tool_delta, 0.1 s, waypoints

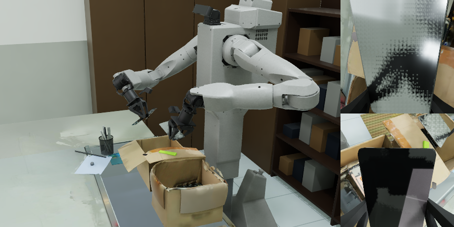R -122 628 1689, 59 71 -39, -23 -31 -92, 64. L 25 667 1523, -38 91 13, 79 25 56, 59. Camera 974, 0 34 94, 100 0 0

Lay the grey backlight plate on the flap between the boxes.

R503489526517484486459 L455560523489474523494
